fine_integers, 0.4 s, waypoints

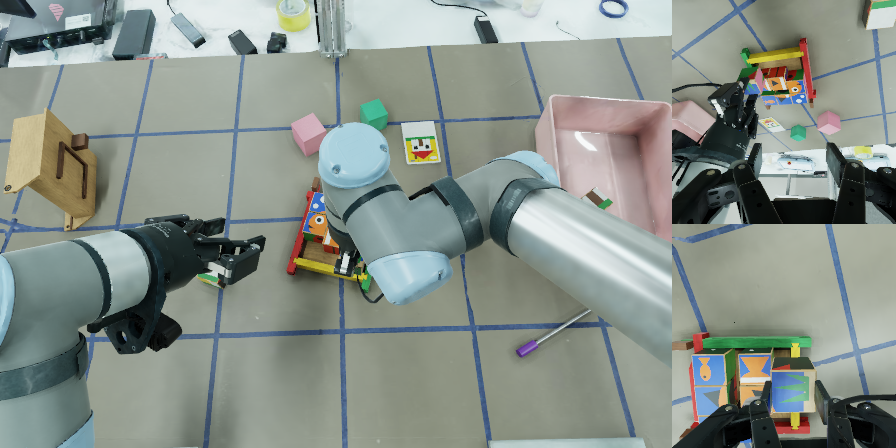R 427 -27 120, 1 0 -100, -96 27 0, 45. L 394 125 293, 50 -42 -76, 49 86 -15, 65. Camera 177 -20 801, 41 3 -91, -2 -100 -4
42747,-2719,11982,-18962,24963,0,4491,39449,12532,29347,5644,24067,-4084,6509

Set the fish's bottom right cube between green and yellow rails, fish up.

42750,-2629,7822,-18976,24959,-4,538,39446,12526,29348,5643,24066,-4081,6478
